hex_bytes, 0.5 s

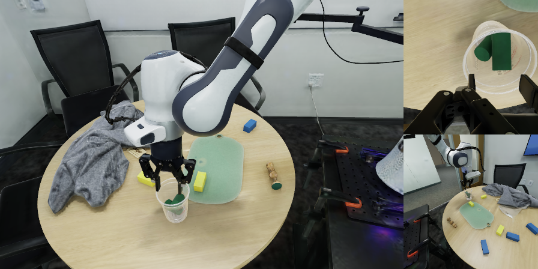R -102 515 402, -5 98 -17, 98 1 -18, 57. Camera 651, -2 64 77, 100 3 0

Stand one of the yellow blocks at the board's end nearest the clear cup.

B018F87C680A5878395EB
